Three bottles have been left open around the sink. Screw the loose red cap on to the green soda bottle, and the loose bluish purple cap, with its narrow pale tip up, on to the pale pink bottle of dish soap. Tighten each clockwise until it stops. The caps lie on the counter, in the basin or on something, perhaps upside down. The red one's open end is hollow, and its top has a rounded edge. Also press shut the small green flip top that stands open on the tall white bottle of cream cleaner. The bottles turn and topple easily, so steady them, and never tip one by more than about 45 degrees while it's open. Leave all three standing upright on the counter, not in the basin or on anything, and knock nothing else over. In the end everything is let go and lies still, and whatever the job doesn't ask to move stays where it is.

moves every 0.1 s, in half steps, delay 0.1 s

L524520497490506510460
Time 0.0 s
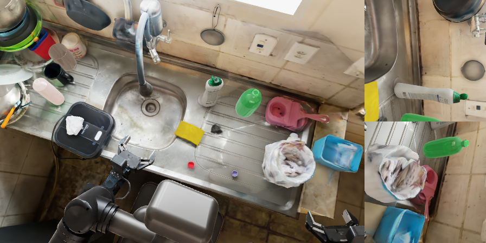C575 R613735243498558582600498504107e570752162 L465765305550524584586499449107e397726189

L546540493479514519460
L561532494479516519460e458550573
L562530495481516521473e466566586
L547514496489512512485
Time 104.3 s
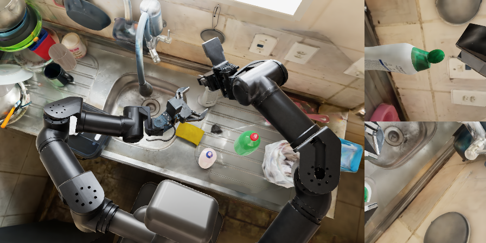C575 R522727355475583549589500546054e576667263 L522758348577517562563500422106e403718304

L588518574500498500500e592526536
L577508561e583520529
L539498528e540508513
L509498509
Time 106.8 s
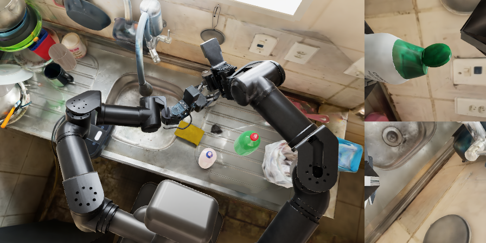C575 R520729356474583550589500546000e575668264 L535761359576518562563500423048e415721309

R498520503
R502522501
R506522499
R512516501
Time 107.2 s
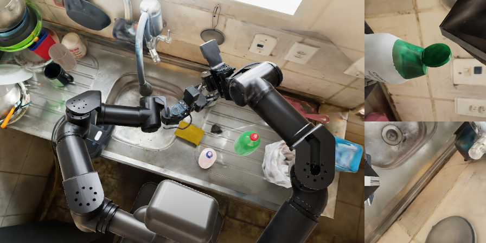C575 R521733357474583550589500546000e575670264 L535761359576518562563500423048e415721309

R518510503
R519504504
R524502504
R524502504e510512500
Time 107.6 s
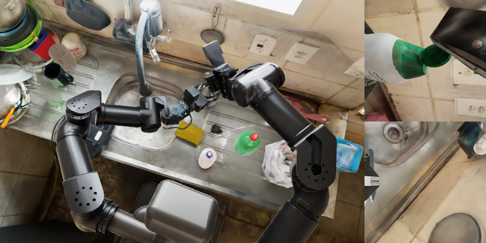C575 R524734357474583550589500546000e576671264 L535761359576518562563500423048e415721309

R524500504e508512499
R521500505
R524502504
R527502504
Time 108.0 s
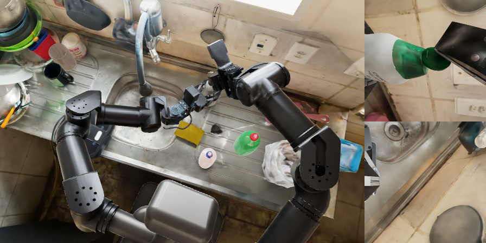C575 R527733358474583550588500547000e578672264 L535761359576518562563500423048e415721309

R527502504
R527502504
R527502504
R519504504
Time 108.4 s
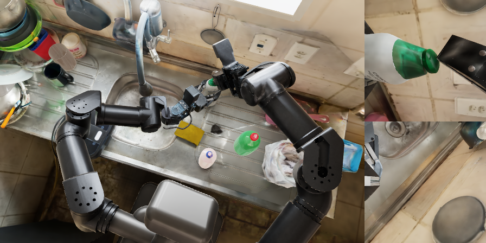C575 R531734359474583550589500546000e579672263 L535761359576518562563500423048e415721309

R513508502
R507510500
R504514498
R501516498
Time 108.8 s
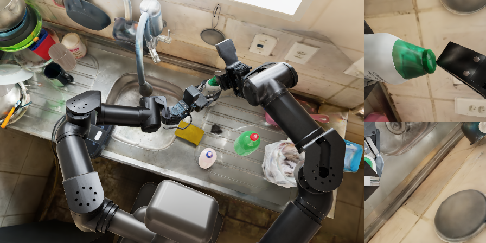C575 R533735359474583550589500546000e580673263 L535761359576518562563500423048e415721309

R501518498
R502522497
R502526494
R503530492
